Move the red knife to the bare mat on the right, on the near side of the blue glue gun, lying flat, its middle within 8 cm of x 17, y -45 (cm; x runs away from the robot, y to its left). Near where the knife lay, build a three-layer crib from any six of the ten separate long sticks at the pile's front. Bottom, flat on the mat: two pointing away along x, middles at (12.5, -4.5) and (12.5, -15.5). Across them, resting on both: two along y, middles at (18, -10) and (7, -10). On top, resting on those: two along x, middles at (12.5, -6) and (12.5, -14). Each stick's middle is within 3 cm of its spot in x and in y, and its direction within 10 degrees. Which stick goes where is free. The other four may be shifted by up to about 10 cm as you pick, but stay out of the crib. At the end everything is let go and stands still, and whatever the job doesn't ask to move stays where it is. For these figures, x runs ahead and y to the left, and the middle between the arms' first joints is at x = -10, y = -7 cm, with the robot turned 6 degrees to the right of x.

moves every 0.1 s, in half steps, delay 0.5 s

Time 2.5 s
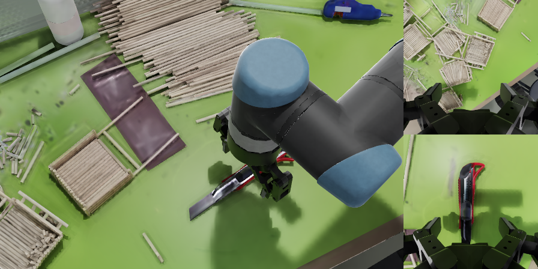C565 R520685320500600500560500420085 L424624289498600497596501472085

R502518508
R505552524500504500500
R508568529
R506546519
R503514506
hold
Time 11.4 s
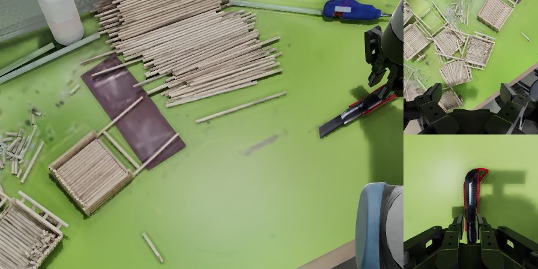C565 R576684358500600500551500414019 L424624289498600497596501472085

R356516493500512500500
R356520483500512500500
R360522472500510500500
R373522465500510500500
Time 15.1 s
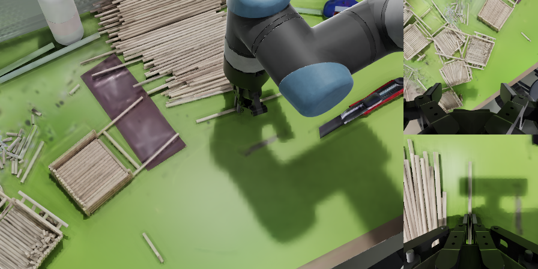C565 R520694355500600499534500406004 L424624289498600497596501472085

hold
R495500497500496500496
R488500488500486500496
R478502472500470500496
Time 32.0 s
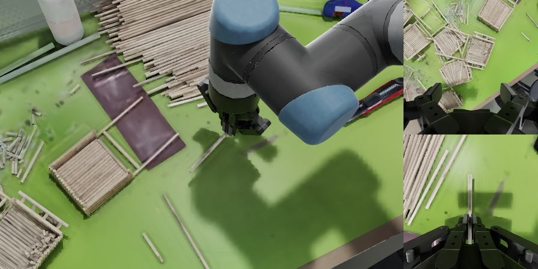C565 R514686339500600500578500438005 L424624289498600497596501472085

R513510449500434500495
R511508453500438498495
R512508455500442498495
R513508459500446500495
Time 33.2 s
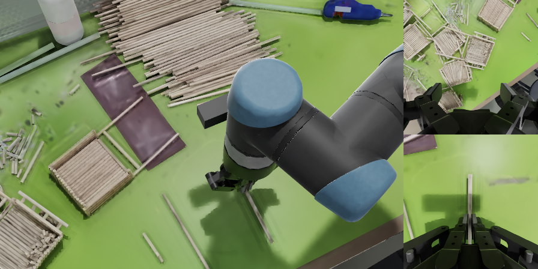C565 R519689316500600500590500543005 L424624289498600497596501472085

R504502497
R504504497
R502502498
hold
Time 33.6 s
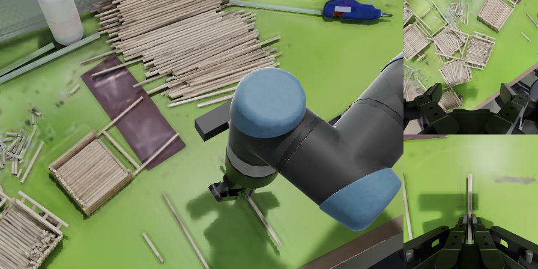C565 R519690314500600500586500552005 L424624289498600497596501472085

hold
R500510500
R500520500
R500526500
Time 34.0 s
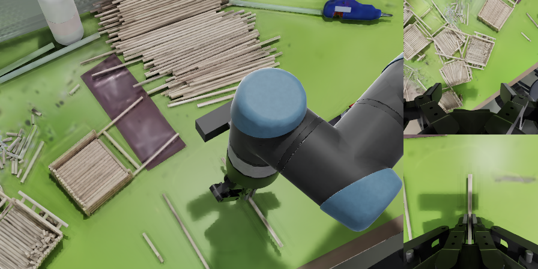C565 R519690314500600500586500552005 L424624289498600497596501472085

R500522500
R502514498
R502508498
R502504498500502500514
R500504500500502500512
R500490500500500500514
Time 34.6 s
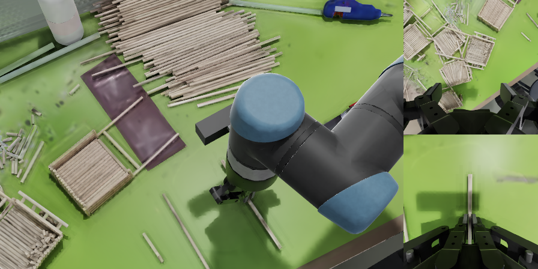C565 R519692314500600500586500552005 L424624289498600497596501472085

R500478500
R500458500
R498450500
R498462502
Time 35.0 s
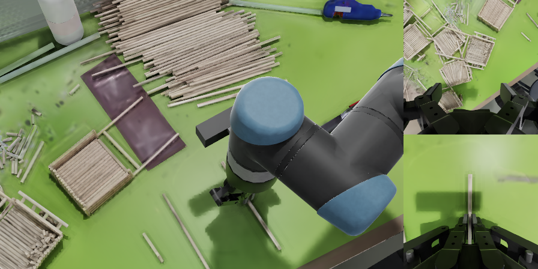C565 R519694314500600500586500552005 L424624289498600497596501472085

R496482503
R496498503
hold
hold
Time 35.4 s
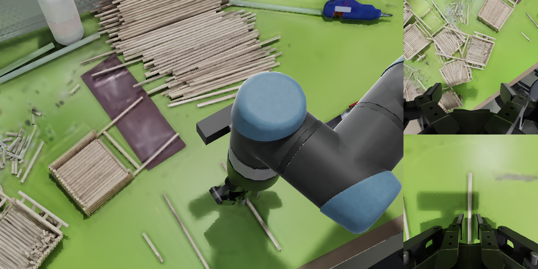C565 R520690313500600499586500552019 L424624289498600497596501472085

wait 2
R498498502500504500500
R498500509500510500500
R497500519500520500500
R498502531500532500500
R498500541500542500500
R495502550500552500500
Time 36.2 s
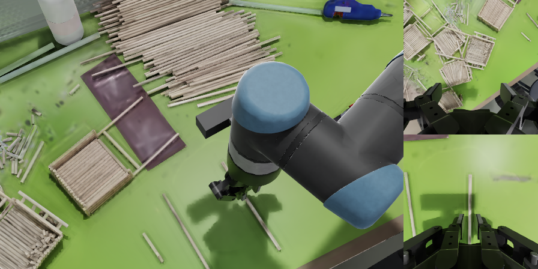C565 R520686313500600500586500551019 L424624289498600497596501472085

R497502558500558500500
R498504565500566500500
R501504571500570500500
R502504575500576500500
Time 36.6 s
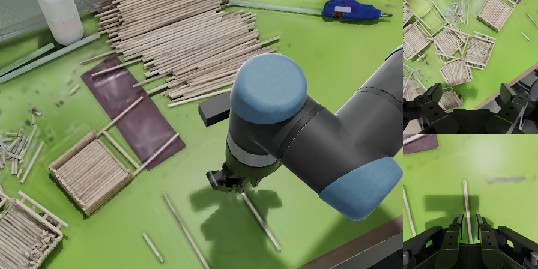C565 R519687317500600500592500539019 L424624289498600497596501472085

R506506576500576498500
R509506578500578498500
R513508577500578500500
R515508577500576500500
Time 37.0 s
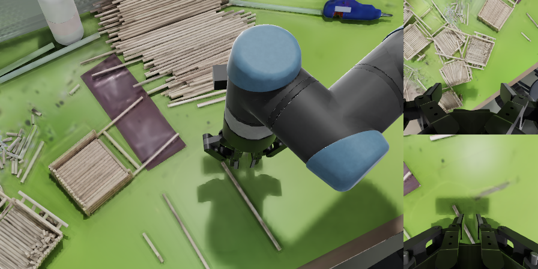C565 R519687327500600500600500503019 L424624289498600497596501472085

R516510574500574500500
R518510572500570500500
R521510565500566500500
R520508559500558500500
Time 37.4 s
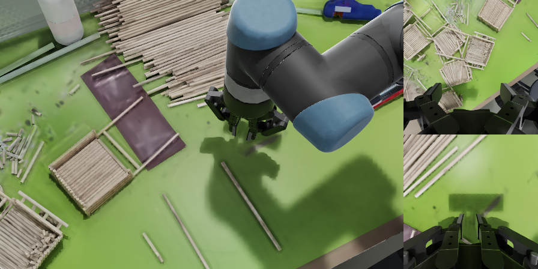C565 R519688340500600500590500457019 L424624289498600497596501472085

R518508550500550500500
R516506540500540500500
R512506530500530500500
R508502521500518500500
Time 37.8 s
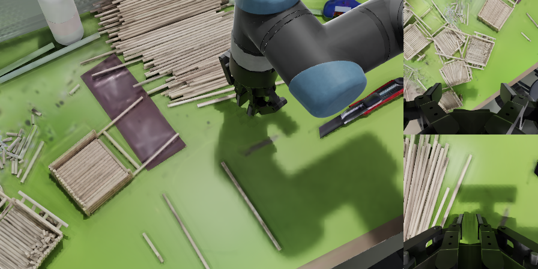C565 R522689353500600500562500421019 L424624289498600497596501472085

R504502509500508500500
R503500504
hold
hold
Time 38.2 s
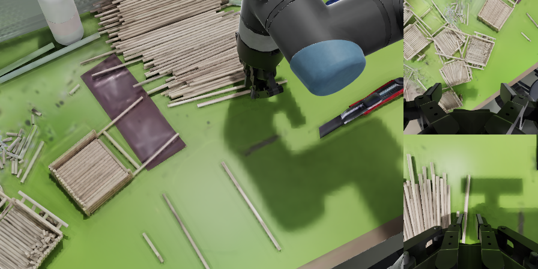C565 R525691362500600500536500407019 L424624289498600497596501472085

hold
R513504504
R524508508500498500500
R530512508
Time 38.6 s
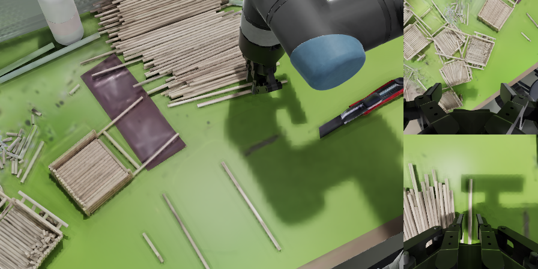C565 R525691363500600500531500405019 L424624289498600497596501472085

R523510506
R515514501
R506518499
R503516495
R501510496
R503506495
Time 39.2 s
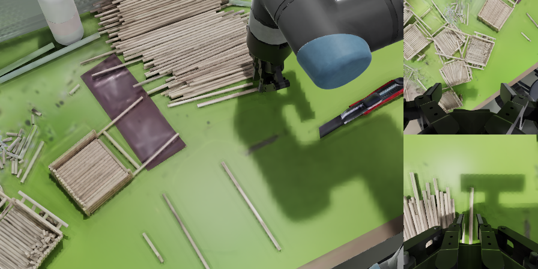C565 R529692365500600500532500405019 L424624289498600497596501472085

R501504496
R501502496
R501502496
hold
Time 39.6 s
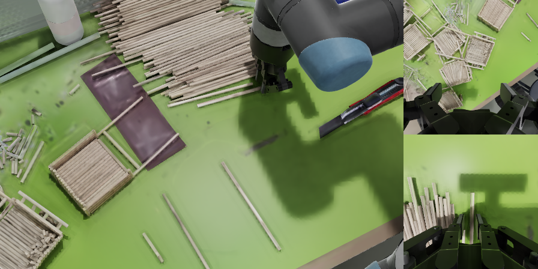C565 R530694366500600500532501405019 L424624289498600497596501472085

hold
R500500500500498500481
R500500500500498500481
R500500500500498500482
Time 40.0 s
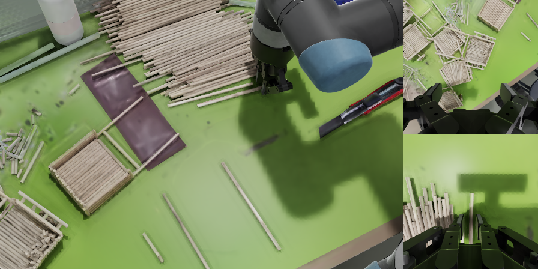C565 R530695365500600500532500405019 L424624289498600497596501472085

R500498500500500500495
R500464500500500500494
R500428500500500500494
R498436502
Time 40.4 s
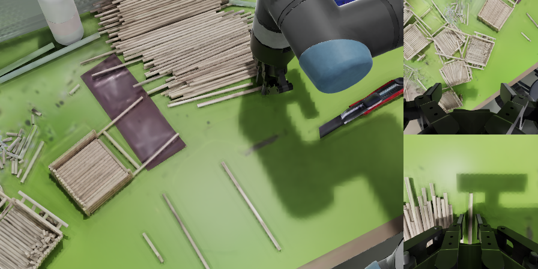C565 R530695365500600500532500405018 L424624289498600497596501472085

R498468502
R498498502
R498496502
hold
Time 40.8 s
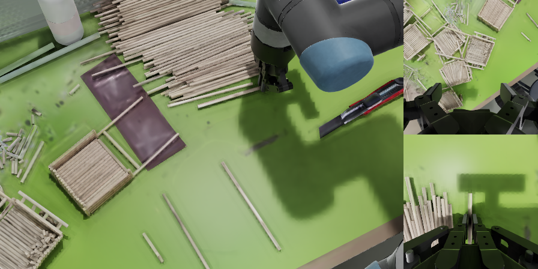C565 R530692365500600500532500405006 L424624289498600497596501472085

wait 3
R491498483
R470498430500494500494
R451498359500488500494
R446502292500482500494
R462506259500480500494
R489512252500478500494
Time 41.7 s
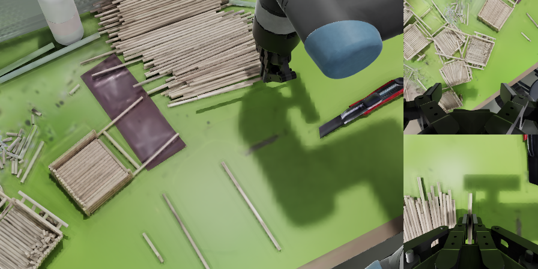C565 R530686365500600500532500405006 L424624289498600497596501472085

R513514271500480500494
R530516317500482500494
R528512383500488500494
R517508448
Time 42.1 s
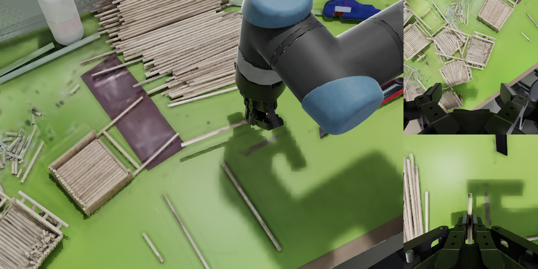C565 R522686339500600500539500408006 L424624289498600497596501472085

R506502487
hold
hold
hold
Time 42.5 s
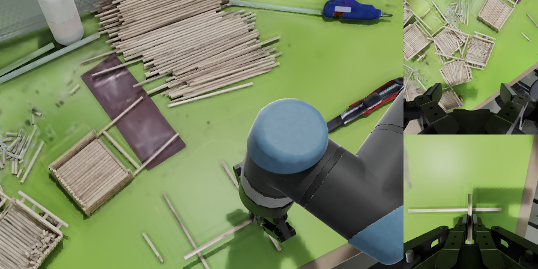C565 R524688301500600500550500414006 L424624289498600497596501472085

hold
R502512498
R502522500
R502526500
R502522500
R502514500
R502510500
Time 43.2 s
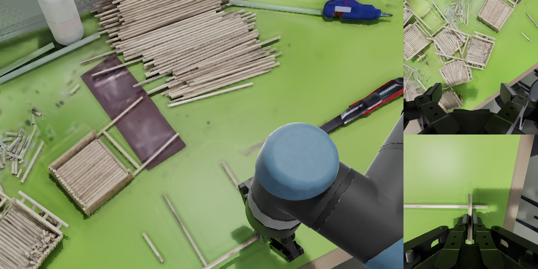C565 R525688297499600500552500414006 L424624289498600497596501472085

R502506500500500498514
R502504498500500498511
R502490500500500498524
R500476500500500500514
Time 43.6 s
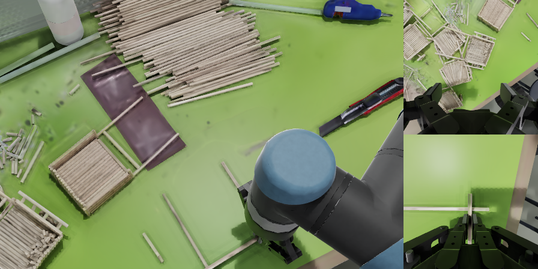C565 R525692297499600500552500414006 L424624289498600497596501472085

R500458502500500500540
R498450502500502500532
R498464502500502500531
R496482503500500502518
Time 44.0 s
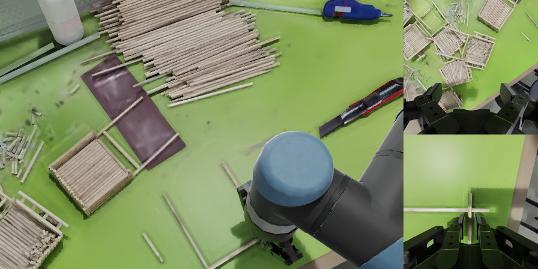C565 R525693297500600500552500414016 L424624289498600497596501472085

R498498502500500502505
hold
hold
hold
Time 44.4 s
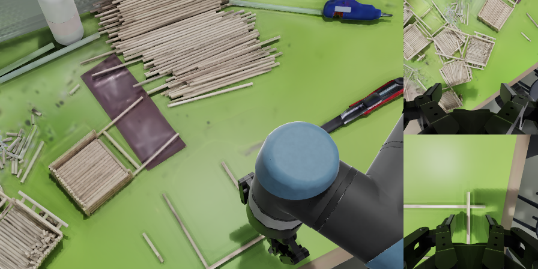C565 R526686296500600500551499414050 L424624289498600497596501472085

R488498523500502500500
R456498578500510500500
R419502654500520500500
R404516720500528500500
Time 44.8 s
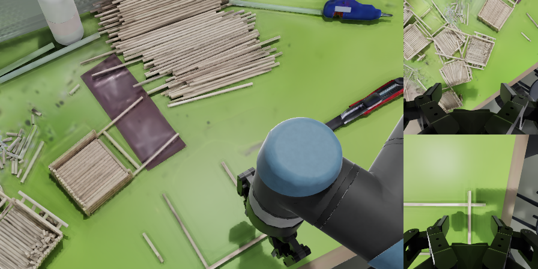C565 R525685297500600500551500414062 L424624289498600497596501472085

R416534750500530500500
R445548733500526500500
R472542664500518500500
R491524579500508500500
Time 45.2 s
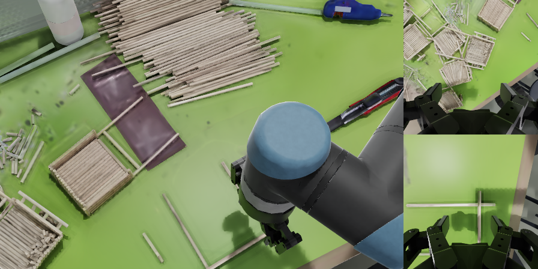C565 R523685301500600500550500413062 L424624289498600497596501472085

R496506521
hold
hold
hold
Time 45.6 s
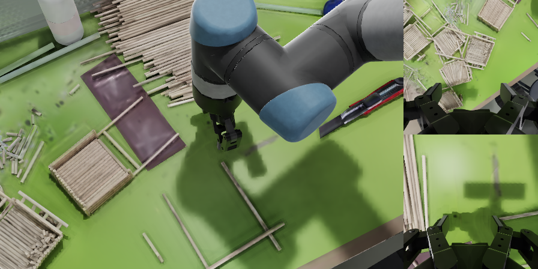C565 R508691345500600500533500405062 L424624289498600497596501472085

hold
R509506504
R520510506
R528512507
R525512505
R517512503
R508514500
R505512493
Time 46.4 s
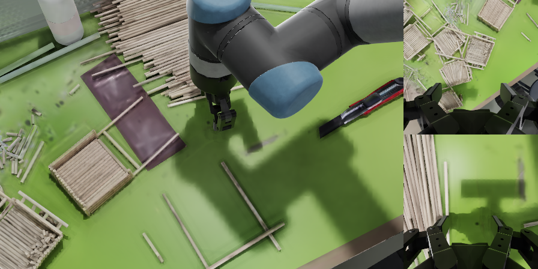C565 R507693352500600500531500405062 L424624289498600497596501472085

R508508486
R508504480
R508502480
R506502480
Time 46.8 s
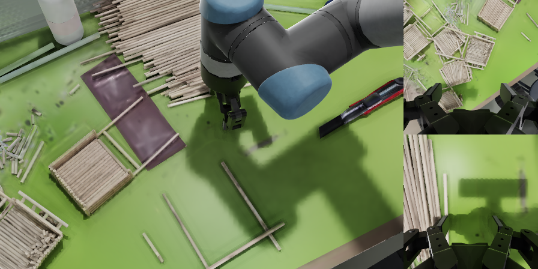C565 R511695353500600500531500405062 L424624289498600497596501472085

R505500483
R505500483
R505500485
R504486491500502498460
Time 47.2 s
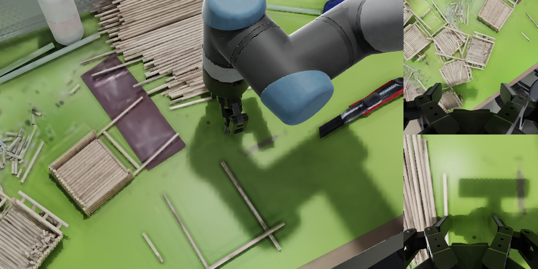C565 R512696351499600500531500405062 L424624289498600497596501472085

R502472498500502498460
R500474500500500500460
R500488500500498500474
R500498498500500500489
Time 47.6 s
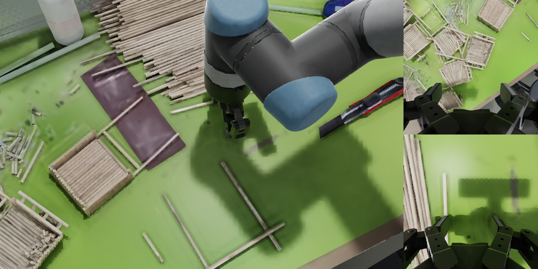C565 R512696349499600500531500405062 L424624289498600497596501472085

hold
hold
hold
hold
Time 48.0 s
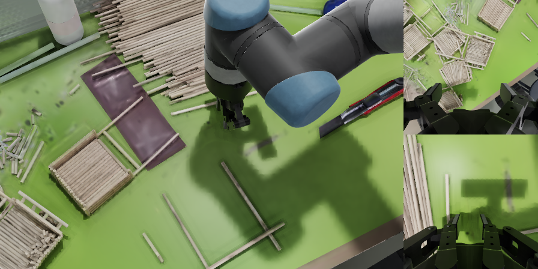C565 R512692349500600500530500405025 L424624289498600497596501472085

R496500511
R492500522
R490500532500502500500
R490500532
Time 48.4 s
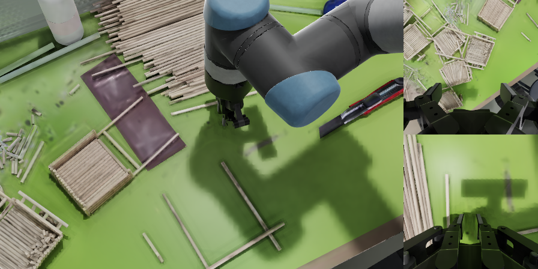C565 R512692349500600500530500405018 L424624289498600497596501472085

R492500534500504500500
R492502530
R496504523
R497506515
R500512508
R499516506
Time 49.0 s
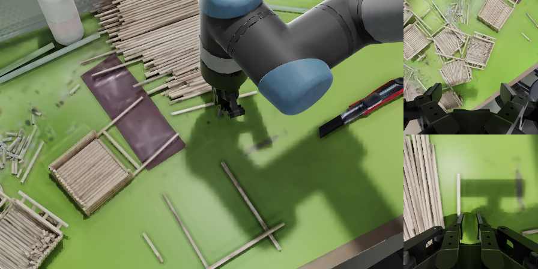C565 R511692353500600500529500404018 L424624289498600497596501472085

R501516504
R503512504
R502508502
R502506502
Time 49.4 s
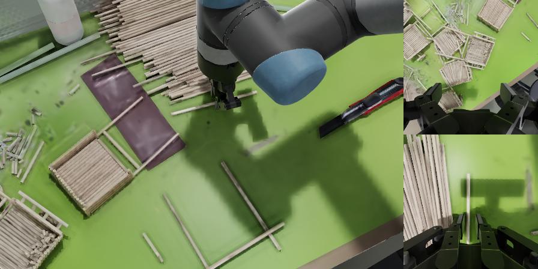C565 R510692357500600500528500404018 L424624289498600497596501472085

R502504500
R502504500
hold
hold
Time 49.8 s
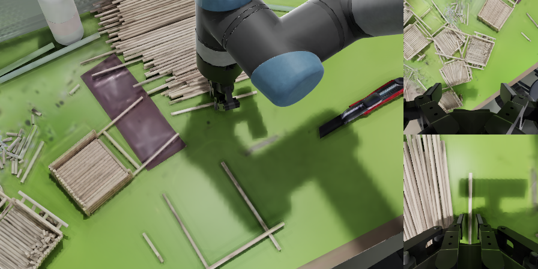C565 R509694357500600500528500404018 L424624289498600497596501472085

R502500500500502500482
R502500500500502500482
R502500500500500500483
R500498502
R500464502
R500428500
R498434502
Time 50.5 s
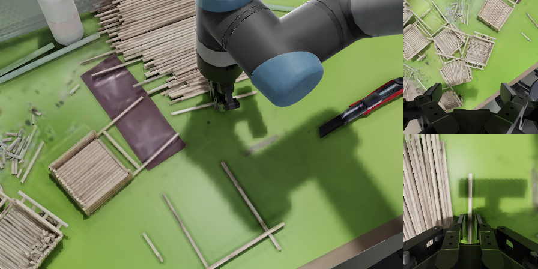C565 R509695357500600500528500404017 L424624289498600497596501472085

R498468502
R498496502
R498496502
R498496502
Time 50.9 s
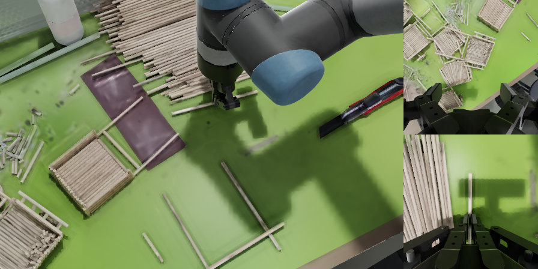C565 R510692357500600500528499404004 L424624289498600497596501472085

R498496502
R498496502
R498496502
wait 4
R491502475500496500496
R475506413500486500496
R463510338500472500496
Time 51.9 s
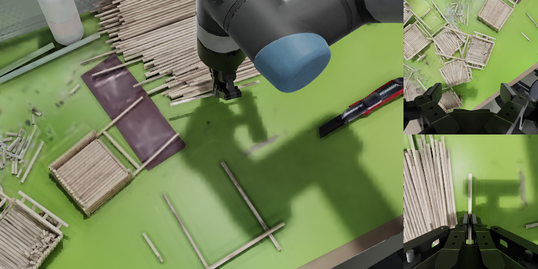C565 R510686357500600500528500404004 L424624289498600497596501472085

R468514290500464500496
R486514297500464500496
R498512352500474500496
R502508426500486500496
R502504477
R503504495
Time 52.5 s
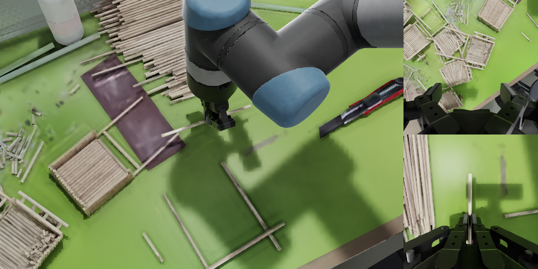C565 R505687340500600500538500408004 L424624289498600497596501472085

R503504495
R503504495
R503504495
R503504495
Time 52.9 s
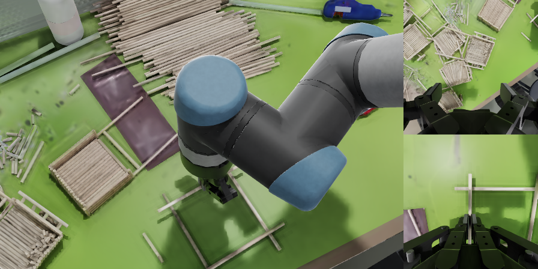C565 R504688317500600500551501414004 L424624289498600497596501472085

R502502498
hold
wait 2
R500510500
R500520500
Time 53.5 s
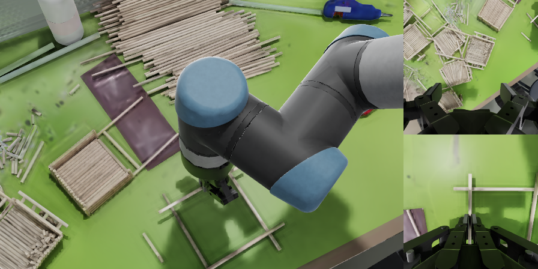C565 R504688316500600500551500414004 L424624289498600497596501472085

R500526500
R500522500
R500514500
R502508498
R502504498500500500514
R502504498500500500513
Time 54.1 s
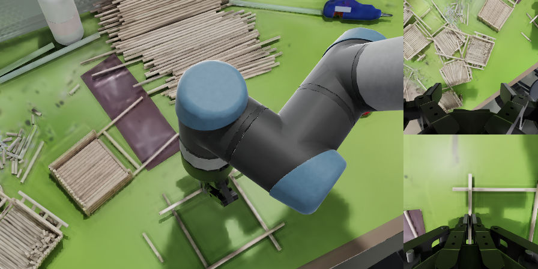C565 R504690316500600500551500414004 L424624289498600497596501472085

R500490500500500500526
R500478500500500498515
R500458500500500500540
R500448500500500500532
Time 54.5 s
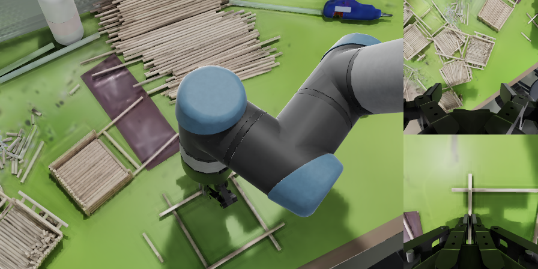C565 R504693316500600500551500414004 L424624289498600497596501472085

R498460502500500502530
R497480505500500500517
R497496505500500500505
R498498502
